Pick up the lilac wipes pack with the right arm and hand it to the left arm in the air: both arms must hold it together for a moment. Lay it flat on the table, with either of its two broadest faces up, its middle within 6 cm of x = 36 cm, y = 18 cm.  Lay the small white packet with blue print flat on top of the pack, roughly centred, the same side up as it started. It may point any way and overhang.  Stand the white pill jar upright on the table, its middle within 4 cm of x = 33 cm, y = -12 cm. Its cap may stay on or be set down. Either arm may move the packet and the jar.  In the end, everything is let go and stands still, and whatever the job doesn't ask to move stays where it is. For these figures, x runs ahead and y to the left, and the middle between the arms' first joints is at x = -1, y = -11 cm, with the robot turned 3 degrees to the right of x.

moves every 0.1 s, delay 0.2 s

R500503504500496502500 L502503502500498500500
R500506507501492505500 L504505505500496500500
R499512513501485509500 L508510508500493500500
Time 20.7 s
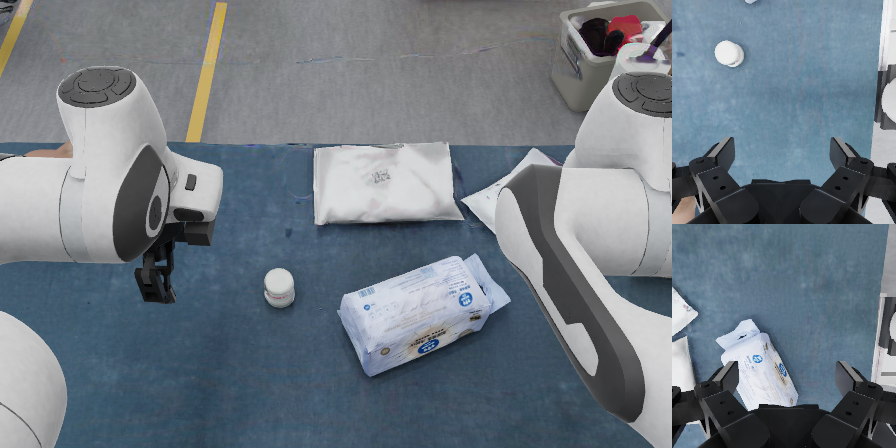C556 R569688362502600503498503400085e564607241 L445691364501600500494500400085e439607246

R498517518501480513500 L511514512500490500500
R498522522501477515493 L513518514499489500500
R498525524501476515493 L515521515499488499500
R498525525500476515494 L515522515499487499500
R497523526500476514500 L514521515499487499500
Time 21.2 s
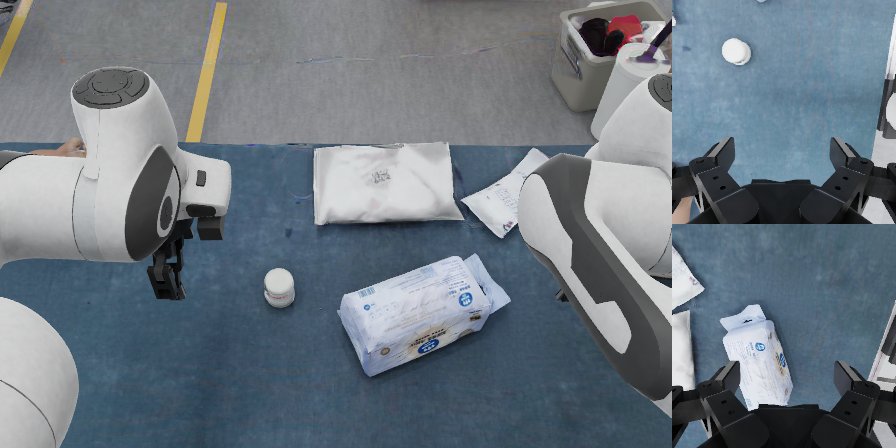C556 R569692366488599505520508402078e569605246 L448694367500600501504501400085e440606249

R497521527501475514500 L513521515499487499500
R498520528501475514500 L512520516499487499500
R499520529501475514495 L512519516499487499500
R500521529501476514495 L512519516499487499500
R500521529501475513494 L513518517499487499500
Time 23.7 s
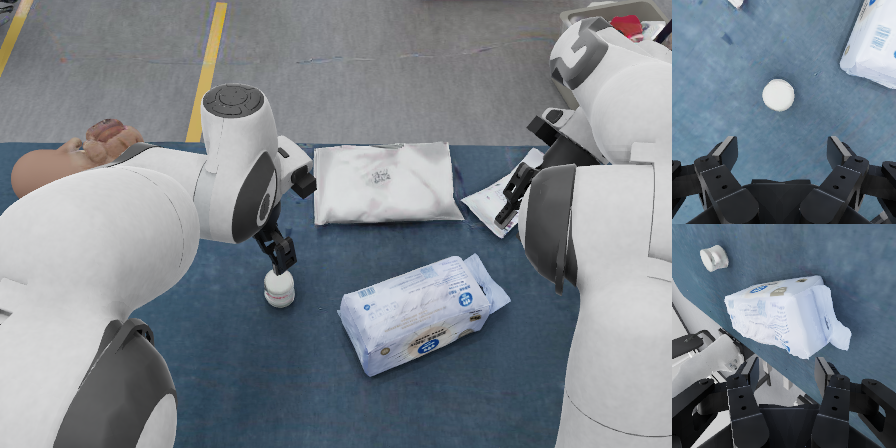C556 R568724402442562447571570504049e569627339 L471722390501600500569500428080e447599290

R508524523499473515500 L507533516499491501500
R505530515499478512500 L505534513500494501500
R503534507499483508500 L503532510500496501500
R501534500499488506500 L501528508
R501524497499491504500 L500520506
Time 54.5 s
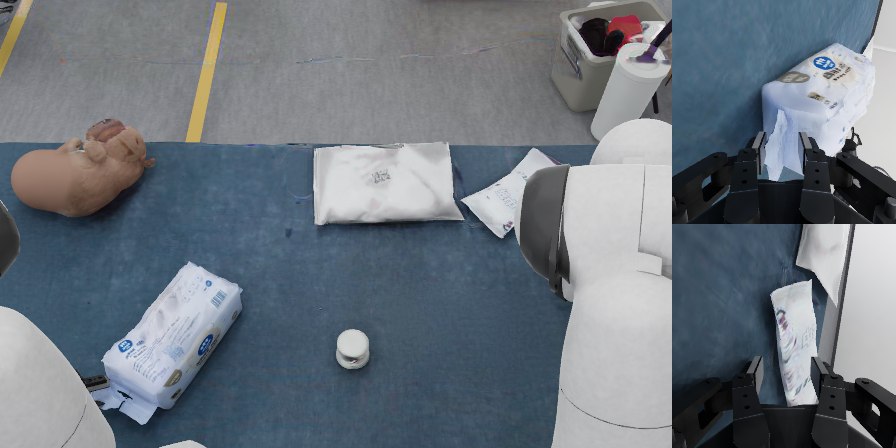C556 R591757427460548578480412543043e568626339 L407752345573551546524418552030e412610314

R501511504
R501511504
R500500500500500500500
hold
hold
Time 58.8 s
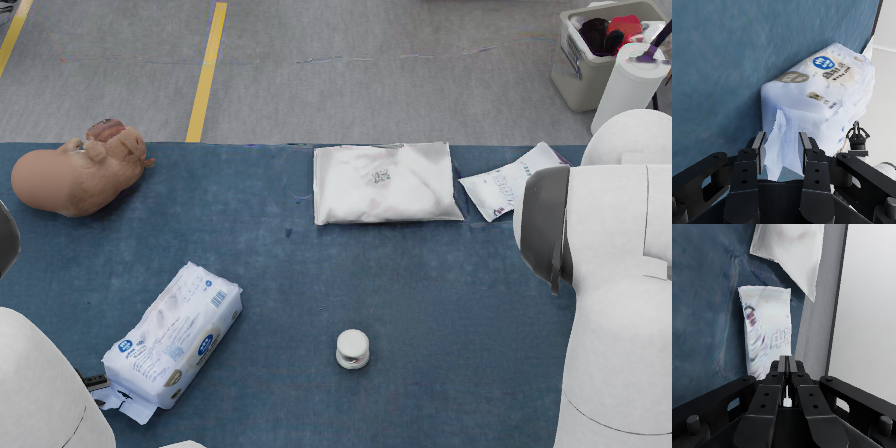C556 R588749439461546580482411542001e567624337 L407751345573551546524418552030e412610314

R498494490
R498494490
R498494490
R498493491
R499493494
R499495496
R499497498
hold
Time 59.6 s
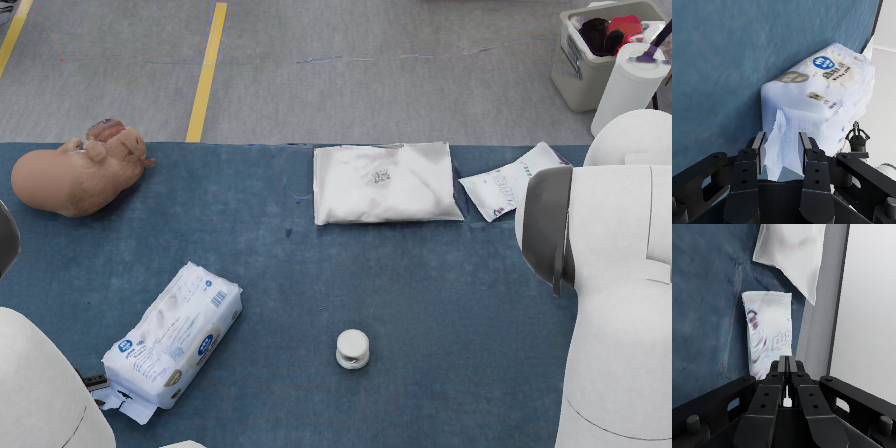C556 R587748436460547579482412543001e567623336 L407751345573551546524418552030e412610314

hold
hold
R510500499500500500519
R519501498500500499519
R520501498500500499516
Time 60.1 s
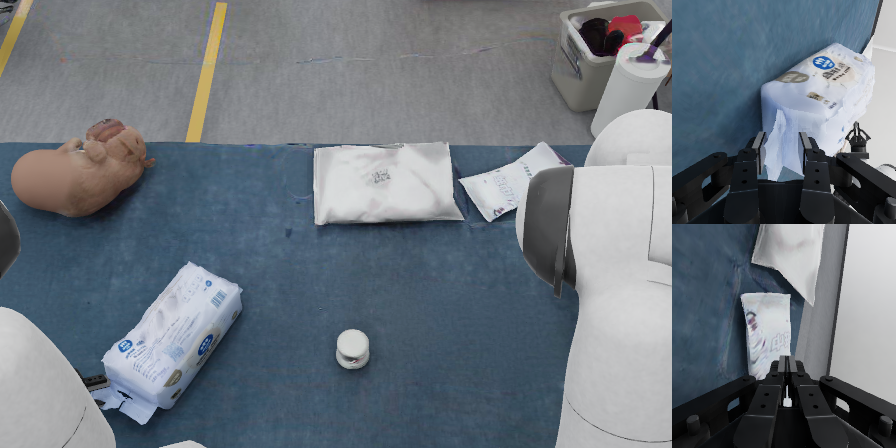C556 R587747436460547579482412543003e567622336 L407751345573551546524418552030e412610314

R521502499501500500528
R520502500501500500520
R518503502502500501519
R516503503502500501510
R512503504
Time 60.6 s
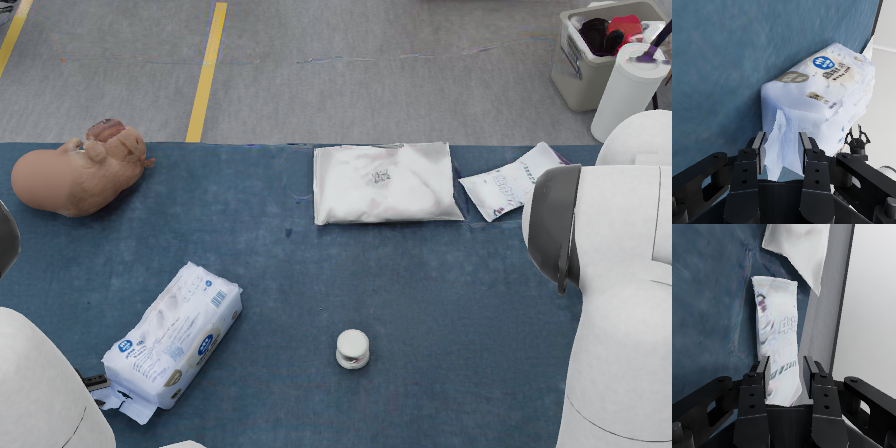C556 R594748434462549579480413545039e569622335 L407751345573551546524418552030e412610314

R508505506
R505508508502498502500
R504511509502498502500
R504514509502498502500
R504514509
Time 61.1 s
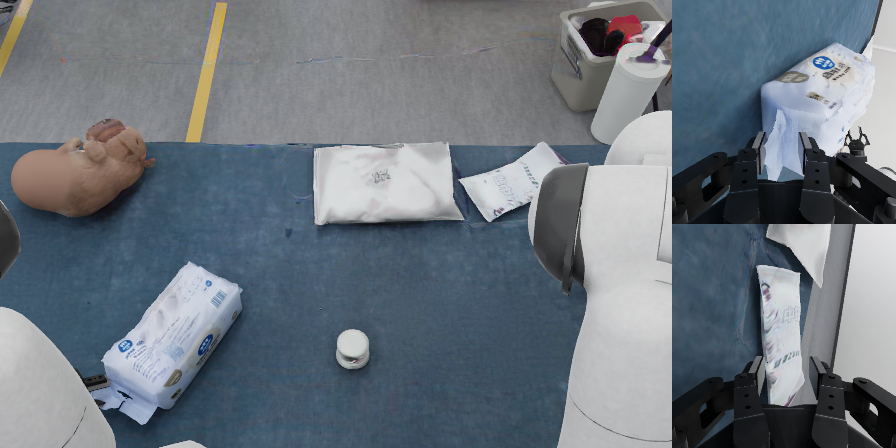C556 R597748433463549579481413545041e570623336 L407751345573551546524418552030e412610314

R504512509
R503510509
R503508509502499502500
R503506508503499502500
R502506508503499502500
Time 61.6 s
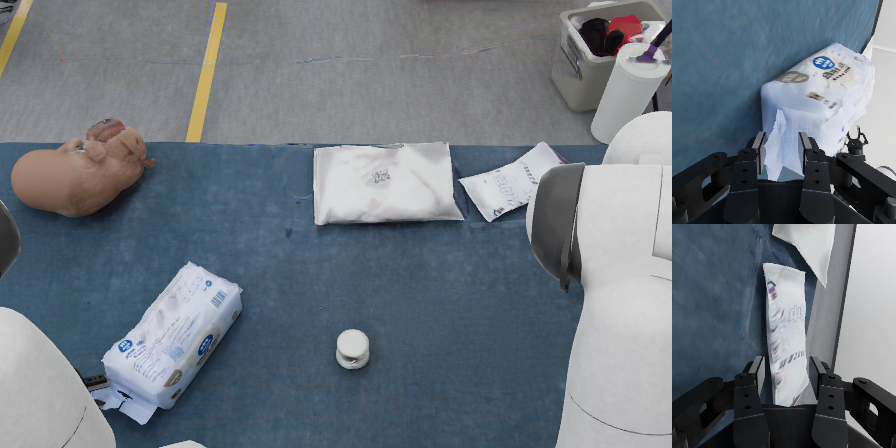C556 R597750434462549578480413545041e570624337 L407751345573551546524418552030e412610314

R502506508503499502500
R502506508502499502500
R503506508
R503506508
R503506508
R502506508
R502506507
R502507507
R501506506
R500505506
R500504505
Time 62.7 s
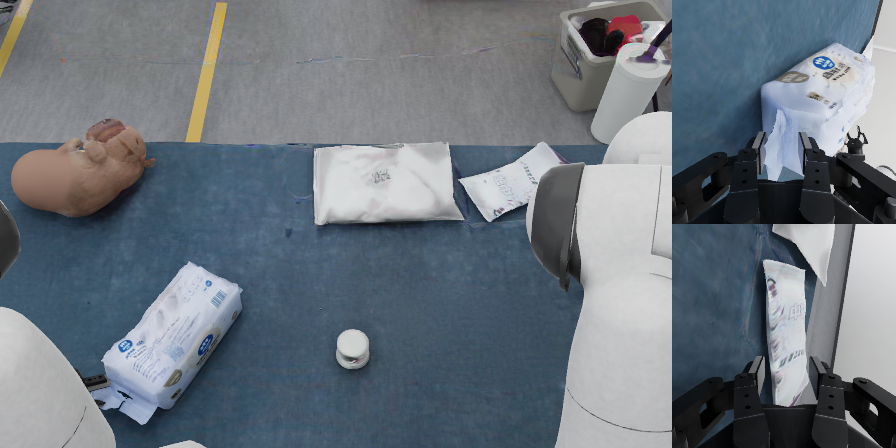C556 R598750434462549579480413545041e570625338 L407751345573551546524418552030e412610314

R500504505
R501504504
R501503504
R500502504
R500502504
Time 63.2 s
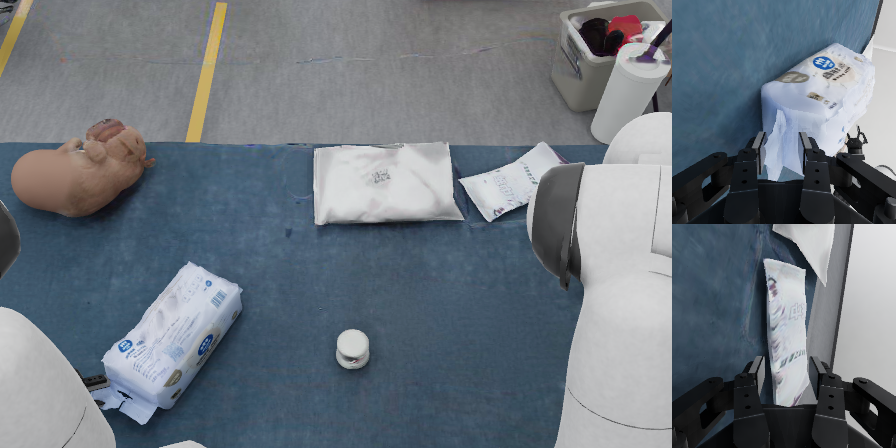C556 R598751435461548579481412544041e571625338 L407751345573551546524418552030e412610314

R500502503
R500502503
R500502503
R500502503
R499505505
R499507506
R499508506
R499508507
R499508508
R499507508
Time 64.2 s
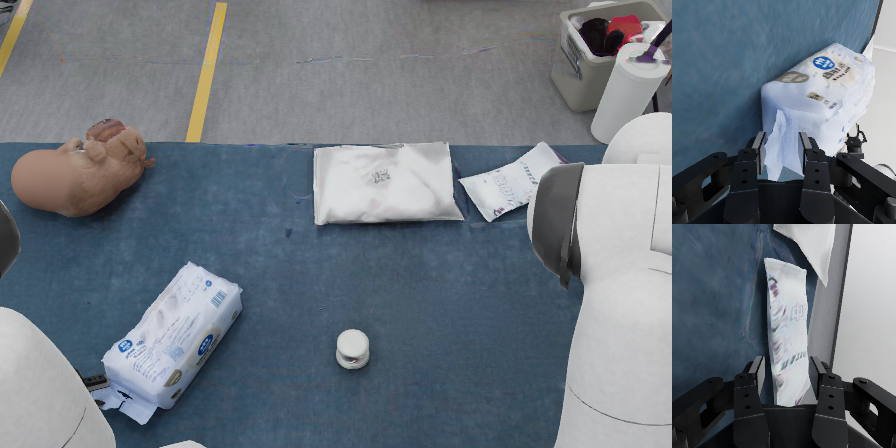C556 R597752436460548578481412544041e571627340 L407751345573551546524418552030e412610314

R500507509
R500508509
R500507509
R501508508
R501509507
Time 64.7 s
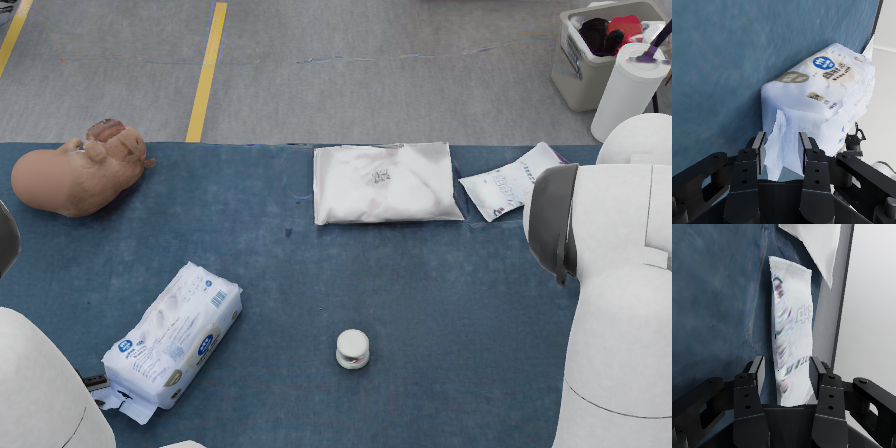C556 R596755438460548578481412544041e571629342 L407751345573551546524418552030e412610314

R501507506
R502508505
R502508504
R502506504
R502507504
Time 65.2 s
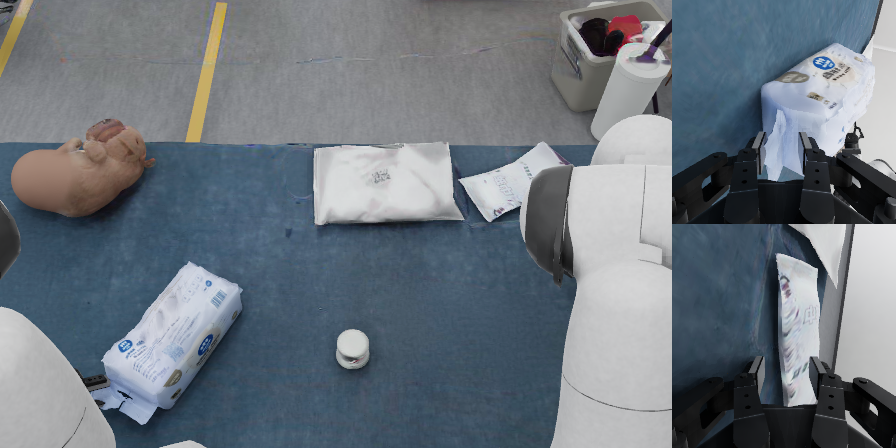C556 R596758439460548578481412544041e571631343 L407751345573551546524418552030e412610314

R502509504
R500500500500500500500
hold
hold
hold
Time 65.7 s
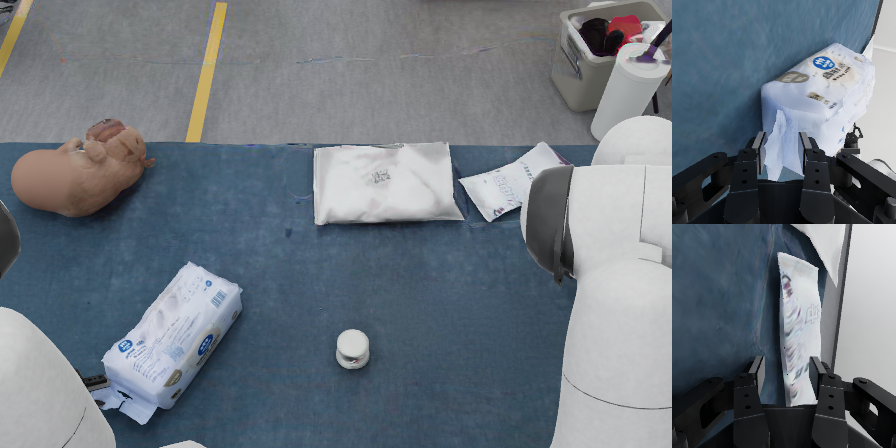C556 R596758439459547578482412544041e571632344 L407751345573551546524418552030e412610314

R499499502
R498498504
R495498509
R493498514
R492499518
R492502520
R493504521
R493505521
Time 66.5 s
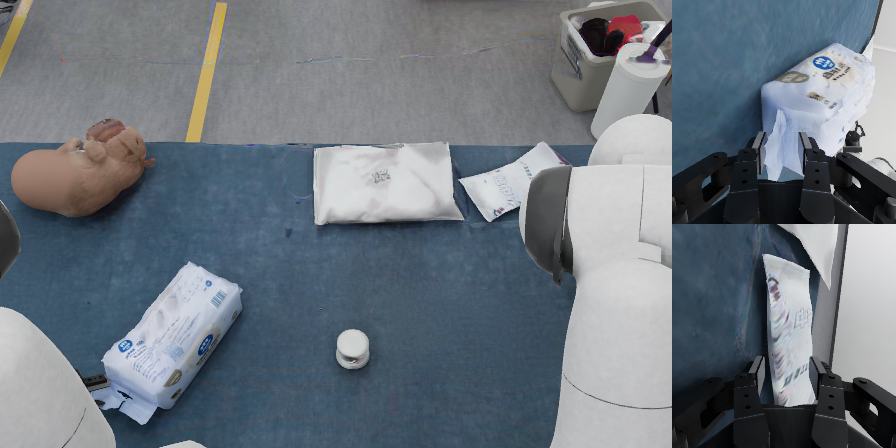C556 R593756443458546578483411543041e571632344 L407751345573551546524418552030e412610314

R495505518498502498500
R496505515498502498500
R498504512499502498500
R500504509499502498500
R501504507499502498460
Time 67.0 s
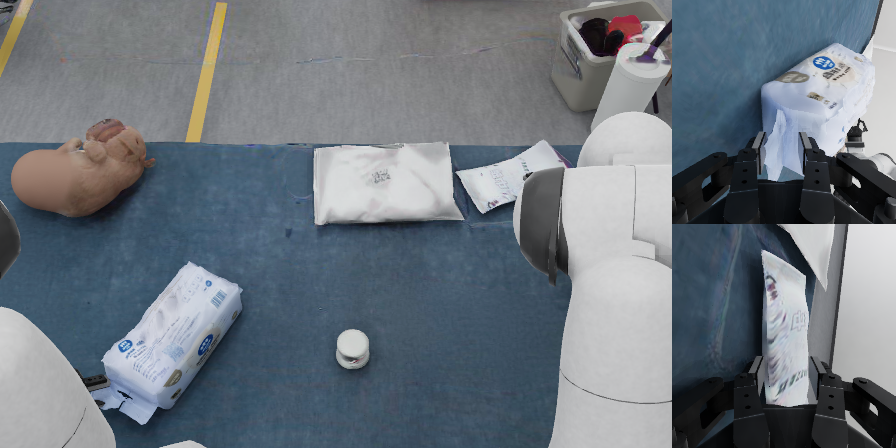C556 R590757448457546578483411543041e570634345 L407751345573551546524418552030e412610314

R502503505499503498460
R502503504499503498463
R501502504499503498472
R501502504499503498481
R501502504499503498491
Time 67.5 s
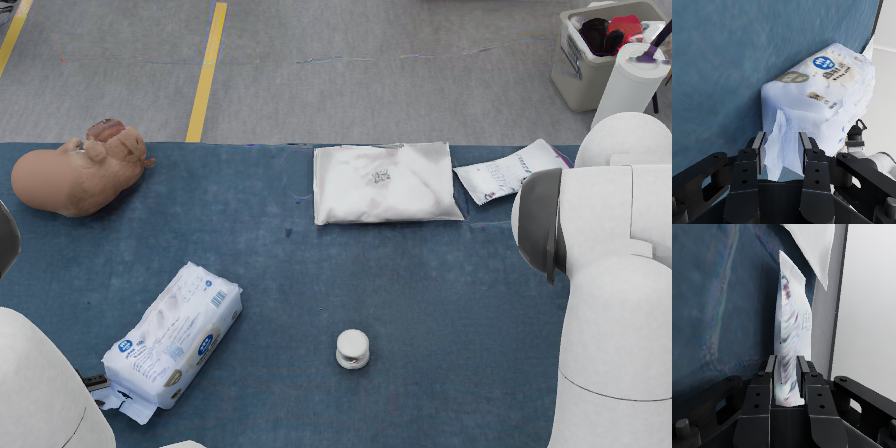C556 R590757449457546578483411543009e570635346 L407751345573551546524418552030e412610314

R502502504499503498500
R502502504499503498500
R501502503
R501502503
R501502502
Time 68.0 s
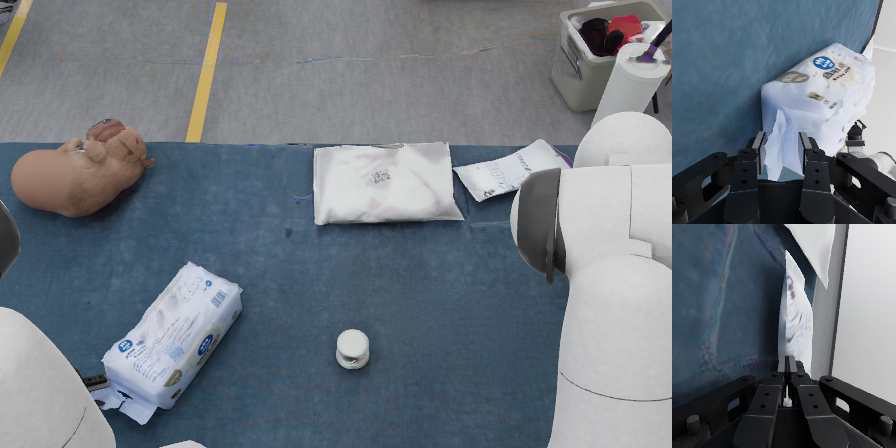C556 R590757449458546578483411543001e570635346 L407751345573551546524418552030e412610314

R501502502
R501502501
R504482496
R507462490
R507462490
R504466489
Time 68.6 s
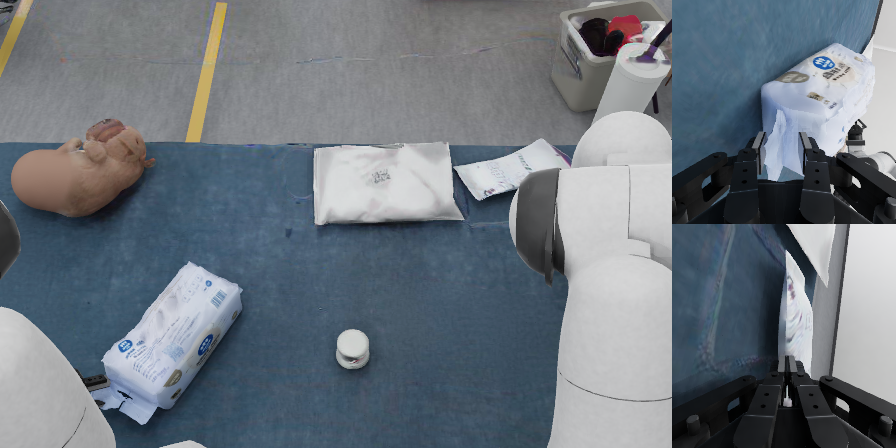C556 R591756450459547578483412544001e570634345 L407751345573551546524418552030e412610314

R501477488
R498488487
R498494488
R498496490
R499495494
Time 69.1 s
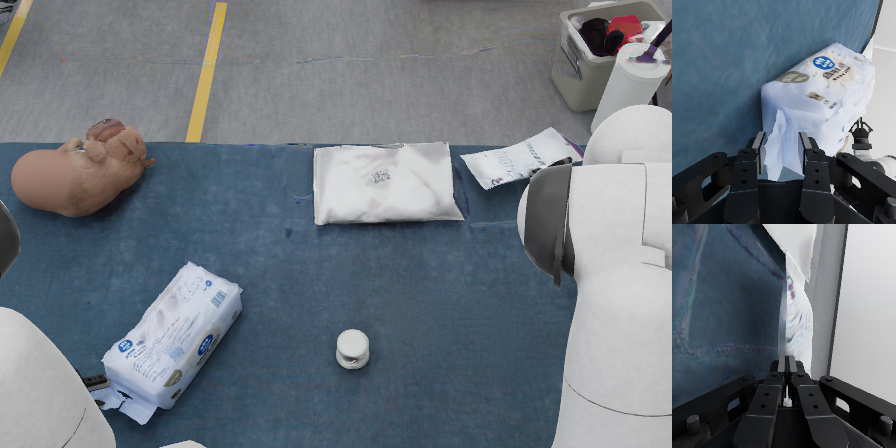C556 R592749449460547579483412544001e570629342 L407751345573551546524418552030e412610314

R500495497
R500495499
R500496499
R500496499
R500496499
R500496499
R501496500
R501496500
R500497500
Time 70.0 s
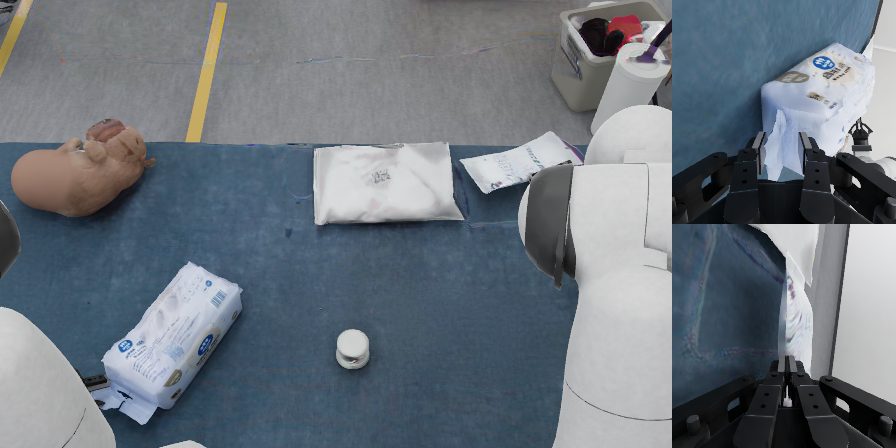C556 R592748447460547578483412544001e570628341 L407751345573551546524418552030e412610314

hold
hold
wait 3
R491490494500498500499 L495495497
R481482489501496501499 L490490493
R466468480501493502499 L483477489500500500512
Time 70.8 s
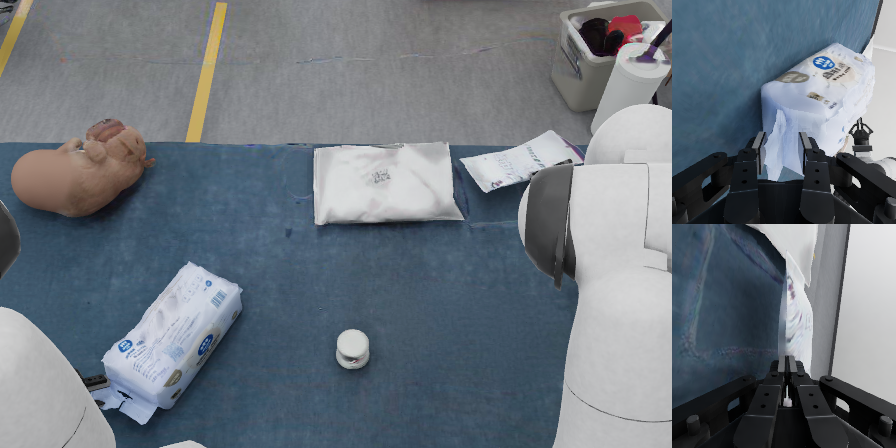C556 R592748447459547578482412544001e569627340 L407751345573551546524418552030e412610313

R455457474502492502499 L478466484500500499512
R452457471503492503499 L482455486499500498522
R454462470503492503499 L487448491499500497514
R457469470503492502499 L494445495499500497513
R470480477502494501499 L499456496499500497500
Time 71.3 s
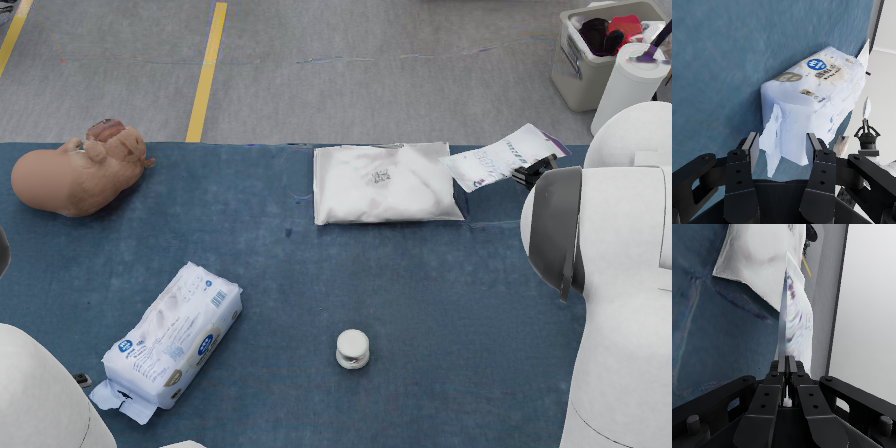C556 R579737442452546575480411541001e567619332 L401745342571552547526419552048e414607306

R469486478502494501499 L503456495499500496514
R466490478503493501499 L505456494499500496514
R460491476503492501499 L504452492499501496511
R468492481504493500499 L503460492499500497500
R466492481504493501499 L502458491499500497515
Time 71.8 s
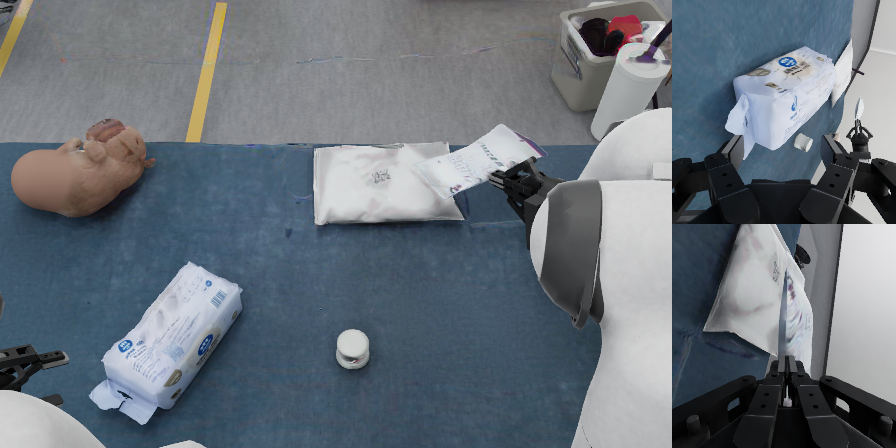C556 R565730432444544571480410539001e566612323 L400729342572552547526418551070e423601287

R465493479505492501499 L502457490498500497514
R460493477505491501499 L502453489497500497513
R467494482505493501499 L502462490497500497500
R465493481505492502499 L502473490497501498500
R463492480506492503499 L503485490497501498500
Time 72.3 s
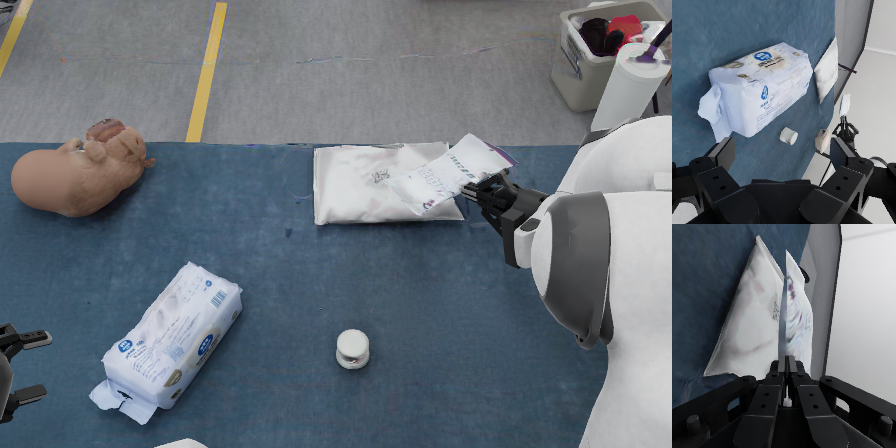C556 R553730426439543566478410537001e565609318 L399717343572551548525417550085e429600274

R459491478506491503499 L503494489496502498500
R467492483506493503499 L503498489495502497500
R466492483506493503499 L503499488495502497500
R464491482507493503499 L502499489495502498500
R459491480507492504499 L501498489495502498500
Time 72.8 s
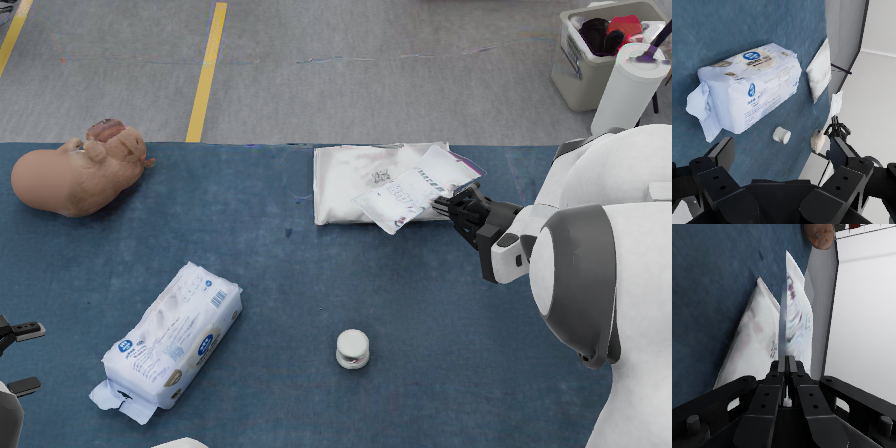C556 R539729417432541560476409534001e563607315 L400712343571550549525417549085e433600268

R467491484506494503499 L501498489495502498500
R466491484506494503499 L501498489495501498500
R464490484507494504499 L501498489495501498500
R459490481507493504499 L501498489496501498500
R467492486507495504499 L500498489496501498500
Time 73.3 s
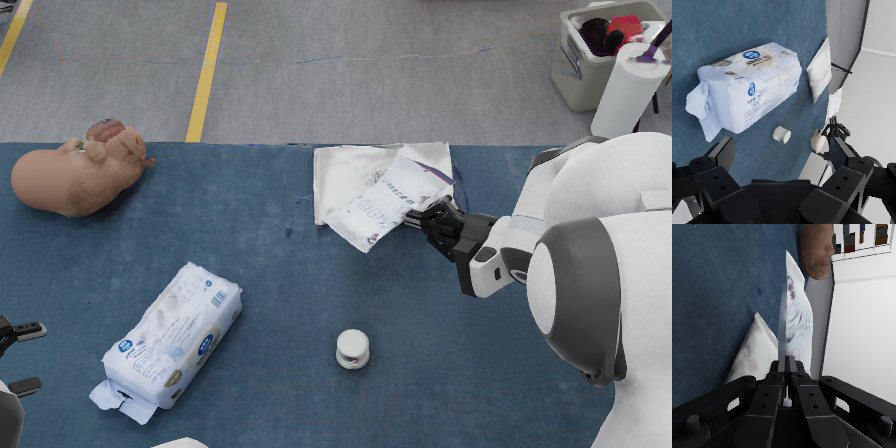C556 R528728411426539555475408530001e562606312 L400712343571550549525417549085e433600268

R466492485506495504499 L500498489496501498500
R465491484506494504499 L500498489496501498500
R460491481507493504499 L500498489496502498500
R468491486506495504499 L501498489496502498500
R466491485506495504499 L500498491496501498500
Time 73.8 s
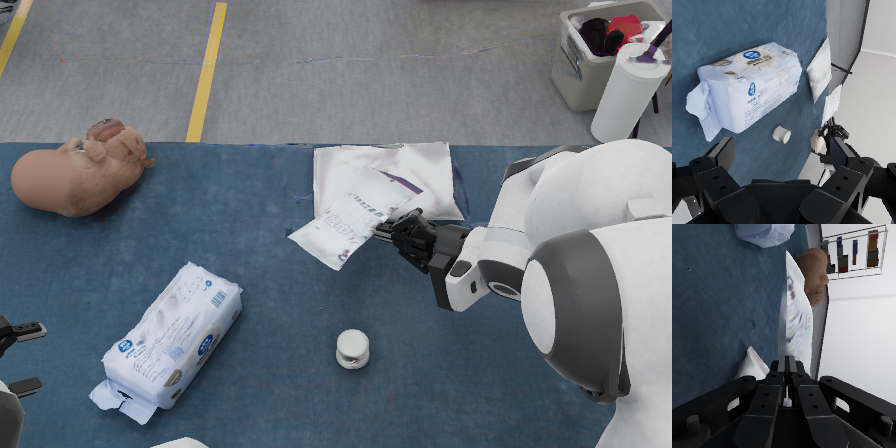C556 R513728402420535548474407526001e560605310 L400712343571550549525417550085e433600268

R464491484506494504499 L500498492496501498500
R459490482507493505499 L500497493497501498500
R467491486506495504499 L500497493497502498500
R466492486506495504499 L500497493497502498500
R464491485506495505499 L500498493497501499500
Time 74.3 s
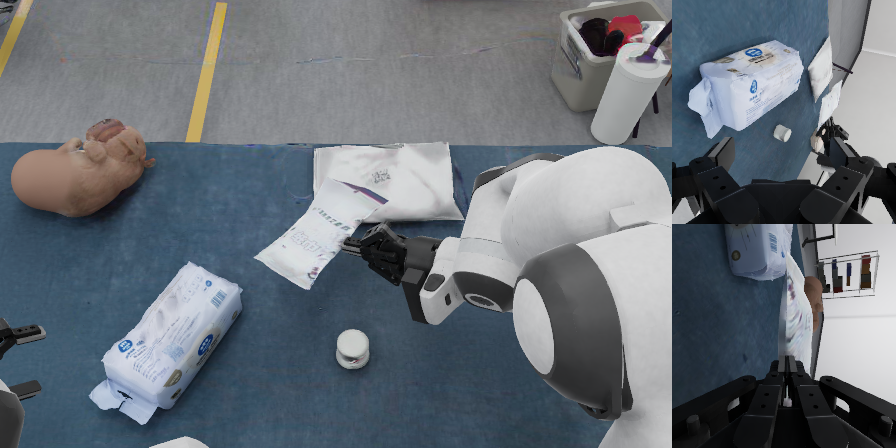C556 R500727395415533541474406522001e557605308 L400712342572550549524417550085e433600268

R460491482507494505499 L500498493497501499500
R467492486506495505499 L499498493497501499500
R466492485506495505499 L500498493497501499500
R464492485506495505499 L500498493497501499500
R460492483506494505499 L500498493497501499500
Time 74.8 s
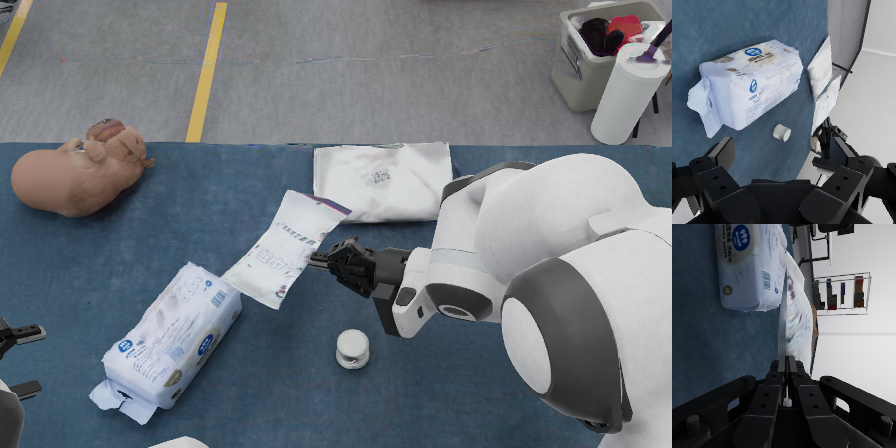C556 R488726388411530534475405518001e555605307 L400712342572550549524417550085e433600268

R467493487506496504499 L500498493497502499500
R465494487505495505499 L500498493497502499500
R463494486506495505499 L500497495497501499500
R458494484506494505499 L499497496
R465495490505495505499 L499497496
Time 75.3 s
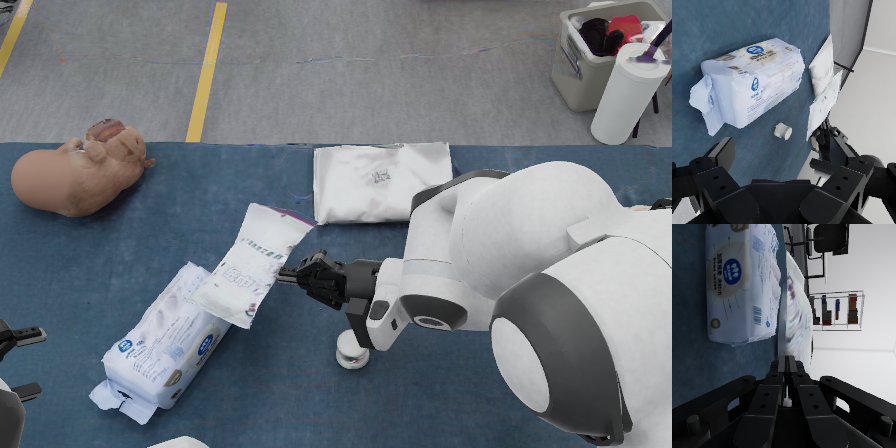C556 R476724380408527527476404514001e552605306 L400712341572551548524417551085e433600268

R463497490505495505499 L499497496
R460499491505496505499 L499497496
R456501489505496505499 L499497496
R453507488504496505499 L499497497
R455511489504497504499 L498498498
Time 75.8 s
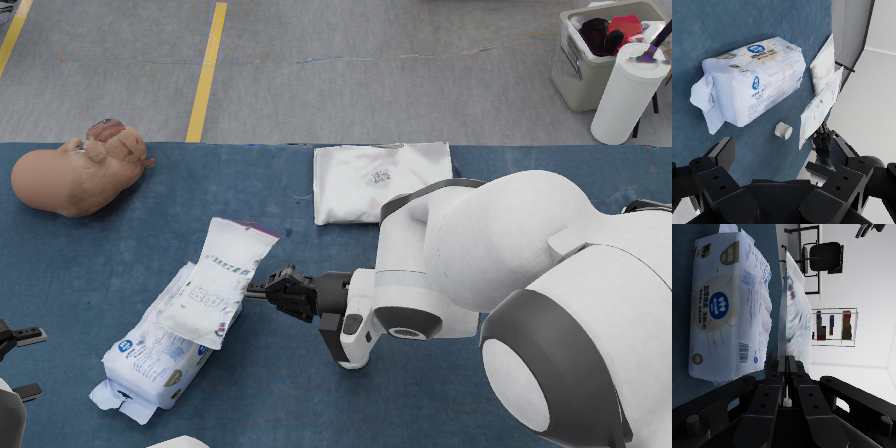C556 R465723373405525521477403510001e550605306 L400712341572551547524418552085e433600268

R461513493504499504499 L498499499
R470512500504500503499
R475512503503501503499
R478511505503502503499
R479510505503502503499
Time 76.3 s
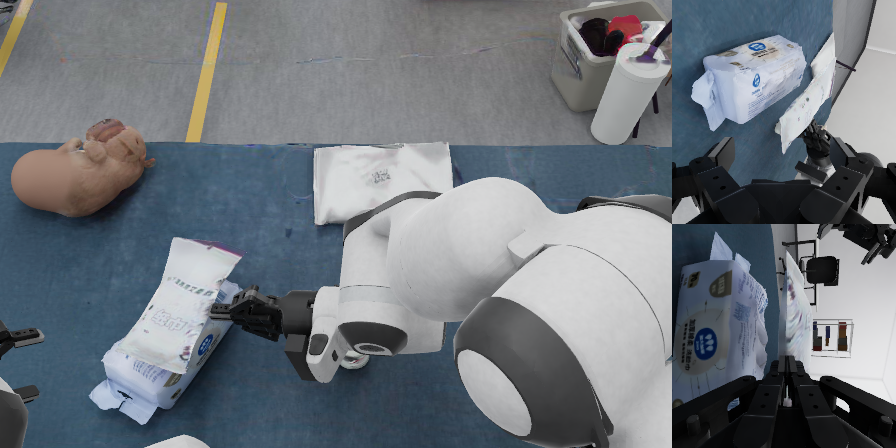C556 R453725365404523516478403508001e545607308 L400711340572551546524418552085e434600268

R480509504503502503499
R481508504503502502499
R482508505503502502499
R482508505503502502499
R482508505503502502499
